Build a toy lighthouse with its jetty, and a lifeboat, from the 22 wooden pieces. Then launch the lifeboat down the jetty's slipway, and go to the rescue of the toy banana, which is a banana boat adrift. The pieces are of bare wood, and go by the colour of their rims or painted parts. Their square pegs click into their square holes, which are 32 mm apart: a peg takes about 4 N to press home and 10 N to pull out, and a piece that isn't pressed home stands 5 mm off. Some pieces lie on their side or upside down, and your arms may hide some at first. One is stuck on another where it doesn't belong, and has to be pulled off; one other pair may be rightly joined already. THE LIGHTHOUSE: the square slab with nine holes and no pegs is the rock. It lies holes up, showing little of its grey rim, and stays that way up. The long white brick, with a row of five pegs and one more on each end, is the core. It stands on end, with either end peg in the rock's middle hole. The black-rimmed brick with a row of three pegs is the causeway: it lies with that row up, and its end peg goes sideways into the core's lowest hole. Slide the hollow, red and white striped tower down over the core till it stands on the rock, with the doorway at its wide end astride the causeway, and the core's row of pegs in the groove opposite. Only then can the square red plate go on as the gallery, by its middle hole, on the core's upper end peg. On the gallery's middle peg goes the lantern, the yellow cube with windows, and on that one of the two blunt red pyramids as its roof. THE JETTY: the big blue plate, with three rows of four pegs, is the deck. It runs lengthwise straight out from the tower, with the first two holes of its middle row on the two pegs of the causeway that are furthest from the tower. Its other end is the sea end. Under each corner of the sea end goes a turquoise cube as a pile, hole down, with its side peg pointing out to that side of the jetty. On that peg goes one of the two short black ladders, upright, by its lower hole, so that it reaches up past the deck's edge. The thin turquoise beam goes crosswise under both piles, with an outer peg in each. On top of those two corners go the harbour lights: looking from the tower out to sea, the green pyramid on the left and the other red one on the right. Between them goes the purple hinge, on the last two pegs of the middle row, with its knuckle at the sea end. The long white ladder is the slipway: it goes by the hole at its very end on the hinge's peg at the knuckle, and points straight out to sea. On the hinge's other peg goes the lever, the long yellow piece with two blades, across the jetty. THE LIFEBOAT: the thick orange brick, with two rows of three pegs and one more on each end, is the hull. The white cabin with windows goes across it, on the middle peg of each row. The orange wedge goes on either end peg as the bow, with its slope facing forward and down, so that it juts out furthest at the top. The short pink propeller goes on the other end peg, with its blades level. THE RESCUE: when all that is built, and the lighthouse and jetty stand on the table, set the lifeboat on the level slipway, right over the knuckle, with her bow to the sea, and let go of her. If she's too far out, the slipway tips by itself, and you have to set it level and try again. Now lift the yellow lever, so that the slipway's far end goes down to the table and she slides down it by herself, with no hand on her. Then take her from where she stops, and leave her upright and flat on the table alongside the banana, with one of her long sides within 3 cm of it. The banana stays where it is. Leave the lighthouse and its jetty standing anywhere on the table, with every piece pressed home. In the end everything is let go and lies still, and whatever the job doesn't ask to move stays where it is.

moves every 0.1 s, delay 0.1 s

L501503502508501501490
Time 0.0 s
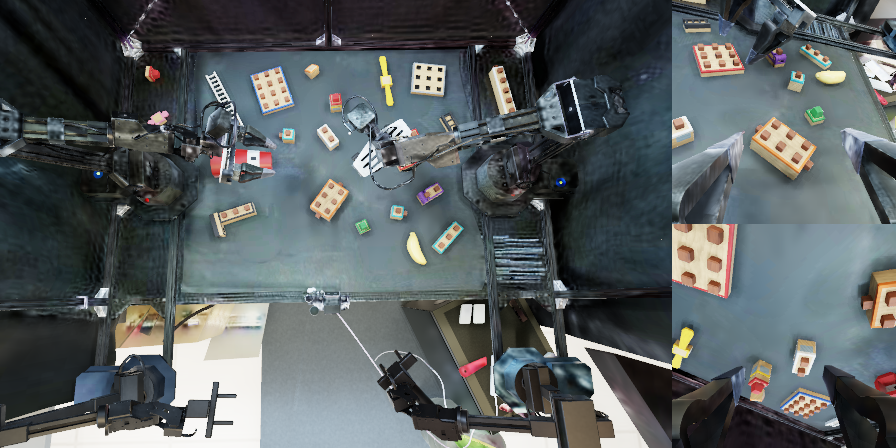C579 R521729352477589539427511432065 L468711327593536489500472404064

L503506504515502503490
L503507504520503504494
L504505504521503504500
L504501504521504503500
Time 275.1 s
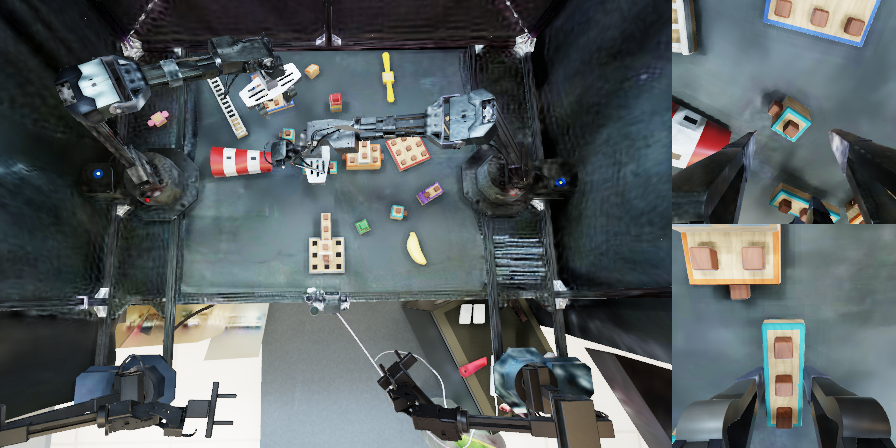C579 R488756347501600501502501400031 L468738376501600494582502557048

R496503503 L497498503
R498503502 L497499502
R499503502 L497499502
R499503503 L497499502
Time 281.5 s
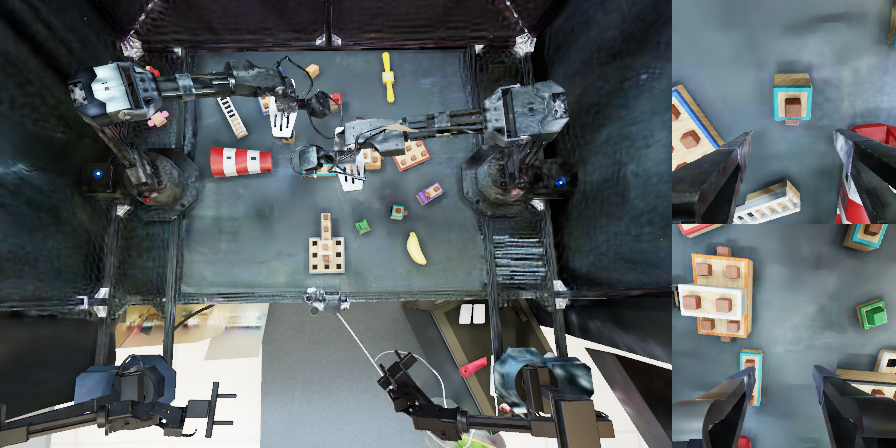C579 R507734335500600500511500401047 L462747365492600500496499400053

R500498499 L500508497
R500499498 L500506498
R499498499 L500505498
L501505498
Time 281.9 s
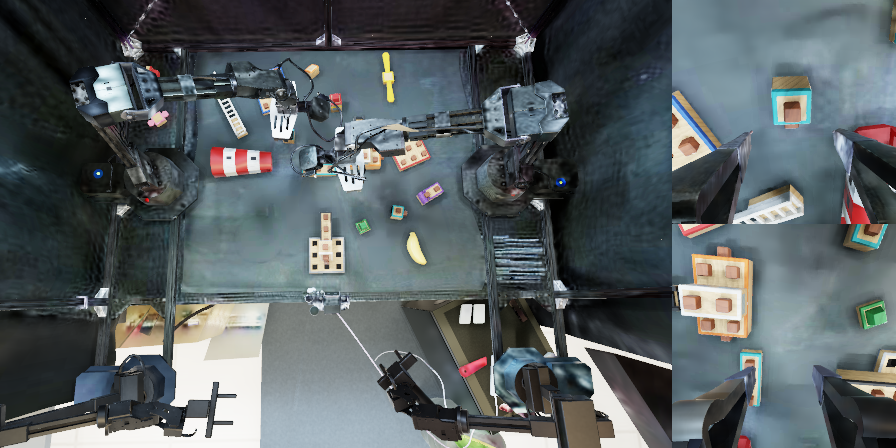C579 R507733335500600500511500401047 L461748365492600500494499400053

R501498498 L500504498
R500498499 L500505498
R500498499 L501505498
L500505498
L500504498
L500505498
L500505498
L501504498
L500504498
L501504497
L500505498
L500504498
L501515498500500500500
L502524496
L502528496500499499500
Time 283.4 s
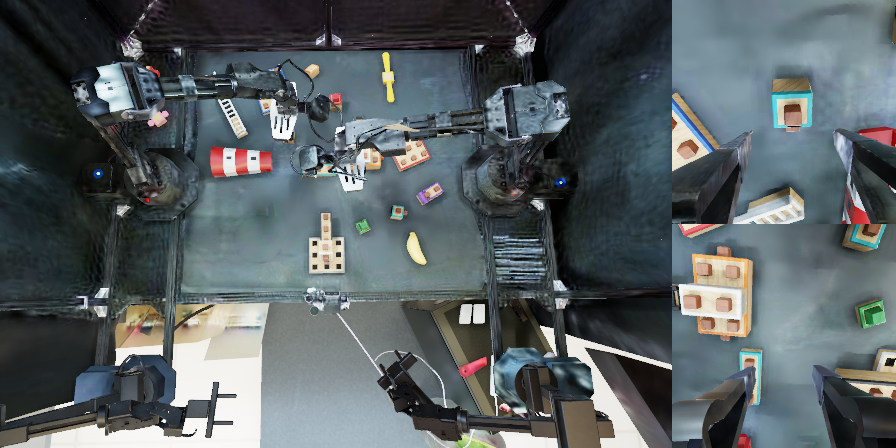C579 R507733335500600500511500401047 L462751365492600500494499400053

L501520496
L501517497
L500516498
L500516497
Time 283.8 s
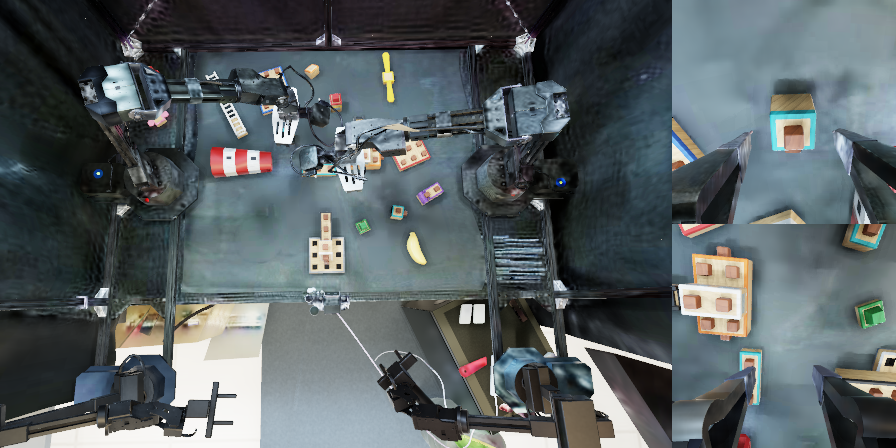C579 R507733335500600500511500401047 L462756365494600500494500400053

L499515497
L500512498
L499513497
L499513497
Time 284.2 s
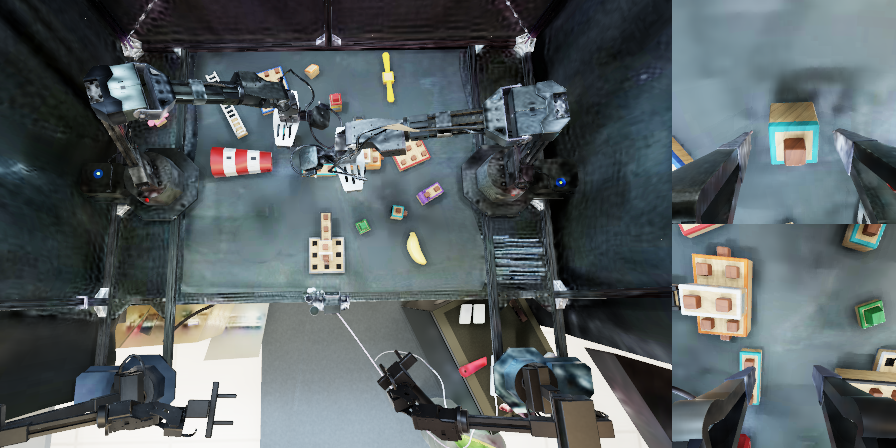C579 R507733335500600499511500401047 L462759365494600500494500400053

L499513498
L498512497
L500508497
L500506498
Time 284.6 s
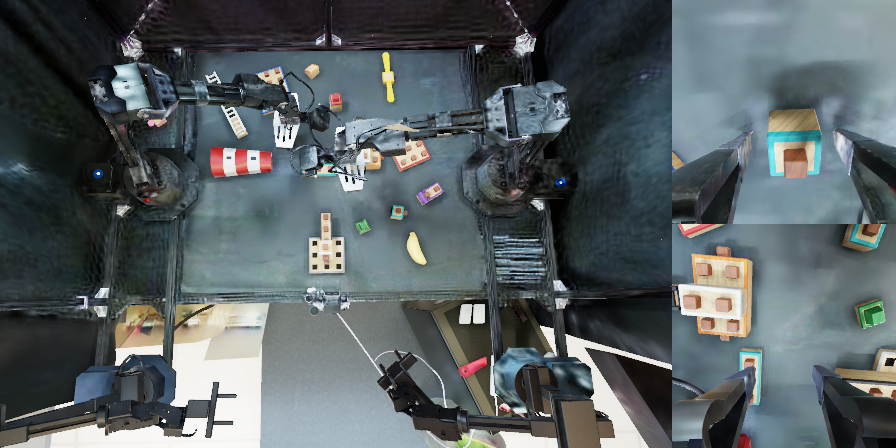C579 R507733335500600499511500401047 L462762365494600500494500400053

L499506497499500501466
L499505498499500501466
L499504497500500501479
L499504498500500501490
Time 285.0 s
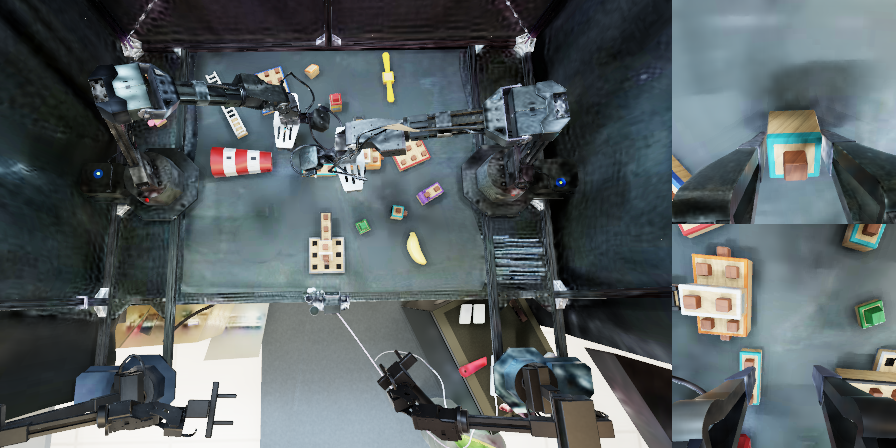C579 R507733335500600499511500401047 L462762365493600500494499400031

L500504498499500501490
L500504498499499501490
L499504497
L499504497
L500504497
L499505498
L500505498
L500504497
L499504498
L499505497
L500503499
L500504498
L499504498
L499504497
L501503498
L500503498
L500504497
L500504498
L500504498
L500503498
L499504498
R500503485500497500500 L501494499500500500490
R501506470499493499500 L504483499
R501506468500491499500 L505480498500500498490
R504505465500490498500 L513474490501499497490
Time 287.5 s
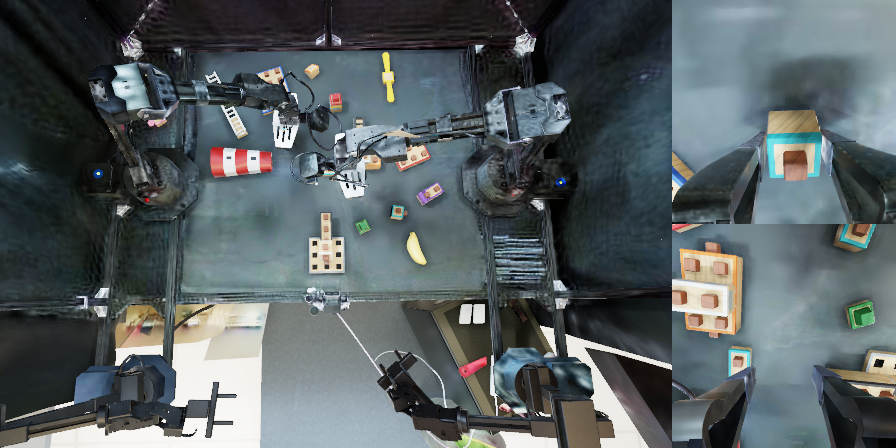C579 R507733328499600499517499402047 L461759364491600499494499400030

R505507464500490498500 L518471482501498497490
R506508471500491498500 L518475480
R507508468500491498500 L520482474500498498490
R508508467500490498500 L520487469500496499490
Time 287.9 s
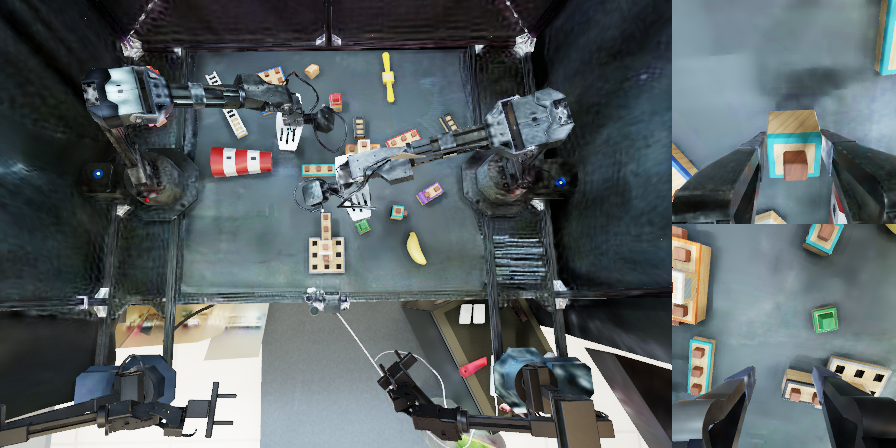C579 R509733316500600499528499404047 L466753358492600500497499400030

R508508471501491498500 L519489472500497499490
R506509483501494498500 L519490469500498500490
R502506494 L517493470500497500490
R501507502 L516494470500497499490
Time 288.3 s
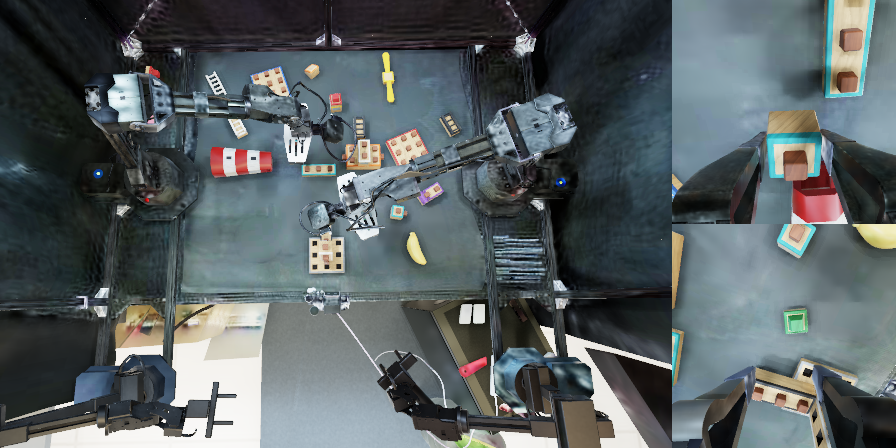C579 R511734308500600499536499407047 L471749348492600500501500400030

R500506503 L512496478
R500507502 L509502483500499500490
R500507503 L509506487500498500490
R499505503 L509508487
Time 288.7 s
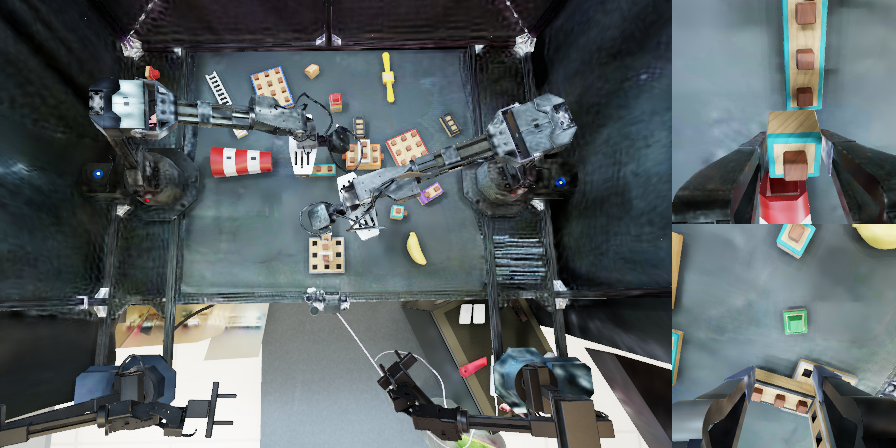C579 R511734308500600499536499407047 L474749342492600500503500400030

R500506502 L508506489500499499490
R500506503 L506507492
R500506502 L504507496
R500506503 L503509498
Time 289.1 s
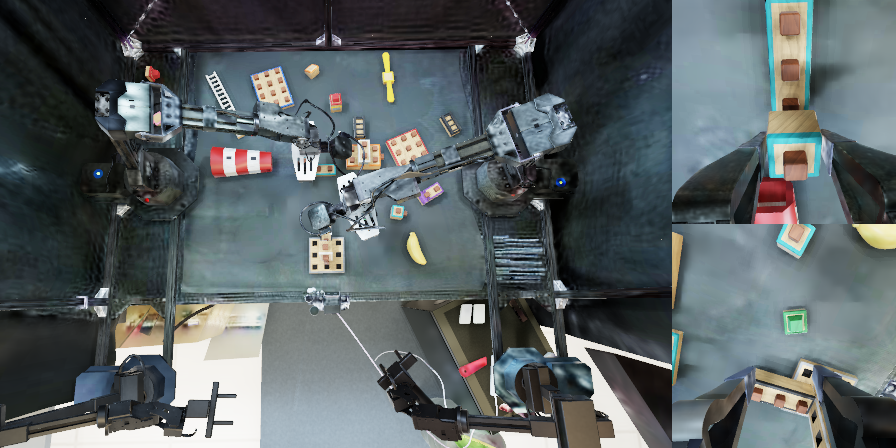C579 R511734308500600499536499407047 L476751339493600500503500400030

R499506502 L500511499
R499506502 L498513498
R500506503 L498512498
R500507503 L499508498
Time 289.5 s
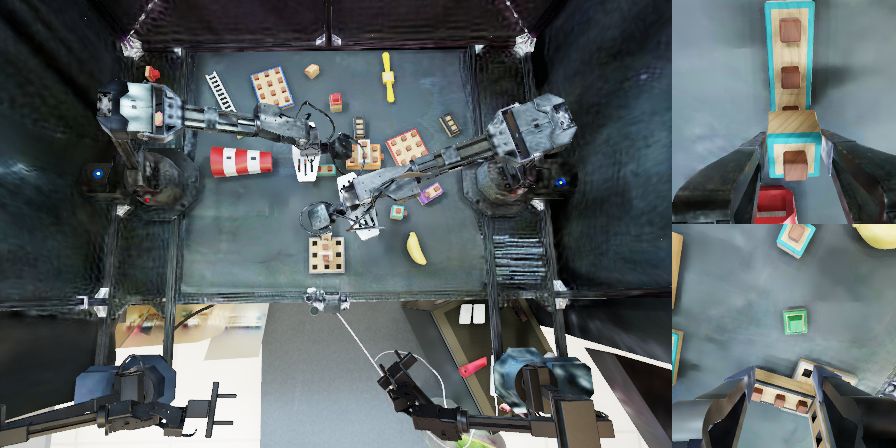C579 R511734308500600499536499407047 L476753339493600500504500400030

R500507503 L499506499
R500506503 L499504499
R500507503 L499504499
R499506503 L499504498
R500506503 L500503498
R500507503 L500504498
R500506502 L499503499
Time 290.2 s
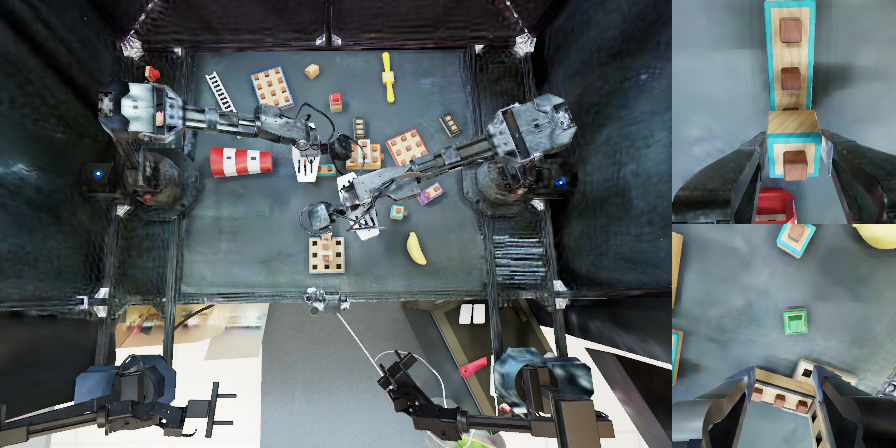C579 R511734308500600499536499407047 L476754339493600500504500400030

R500507502 L499503499
R499506503
R500506503
R500506502
R500506503
R500506503
R499505503
R500505503
R500507503
R500506503
R499505503
R500506503
R500507503
R500507503
R500506503
R500506503
R500505502
R501506503
R500505502
R500505503
R500506503
R500505502
R499505503
R500507503
R501506503 L502495499
R500506503 L503490500501500499490
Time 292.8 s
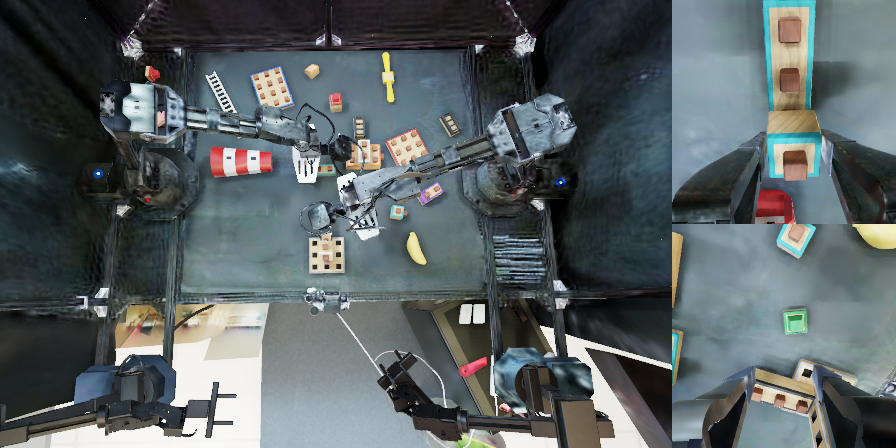C579 R511734308500600499536499407047 L475754339492600499504500400030

R500506503 L503495501
R500505503 L502501501501500500490
R499506502 L502502501
R500507503 L501503502
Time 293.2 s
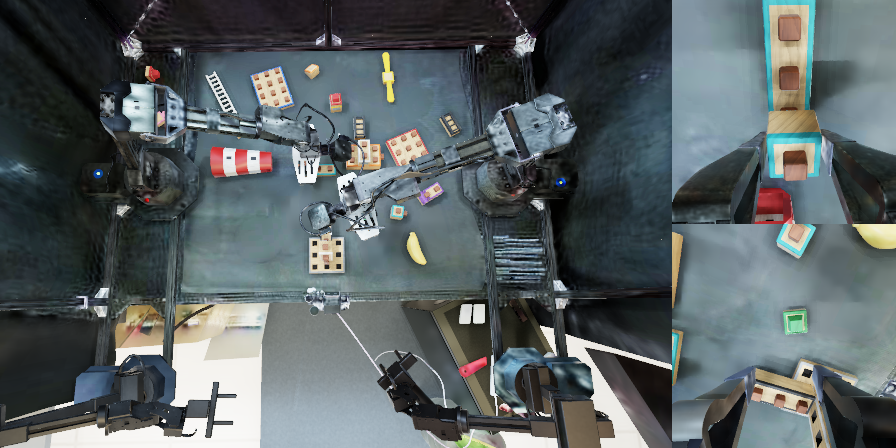C579 R511734308500600499536499407047 L475755339492600500505500400030

R499506503 L501502501
R500507502 L501502501
R500507502 L500503501
R500506503 L500503501
